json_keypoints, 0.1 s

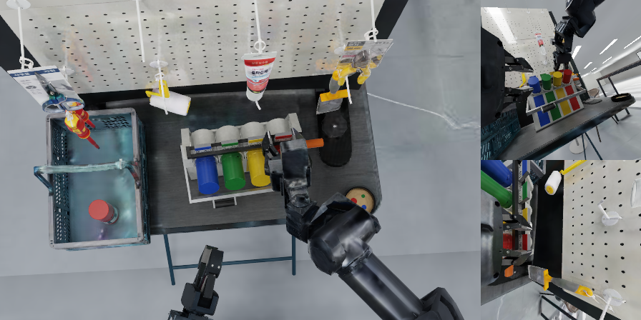R 636 -92 244, 86 10 -50, 11 -99 -1, 44. L 409 60 167, 93 -32 18, 28 31 -91, 35. Camera 280 4 1603, 22 -1 -97, -4 -100 0
{"right": {"points": [532.7, -103.5, 304.5, 632.4, -60.1, 244.6, 639.1, -123.3, 243.8]}, "left": {"points": [297.3, 99.1, 145.5, 416.5, 68.7, 141.5, 401.2, 51.8, 191.7]}}

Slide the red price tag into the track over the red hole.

{"right": {"points": [532.6, -103.5, 304.3, 632.3, -60.0, 244.5, 639.1, -123.6, 243.6]}, "left": {"points": [311.6, 67.0, 134.5, 432.5, 47.7, 120.8, 423.6, 34.9, 174.4]}}
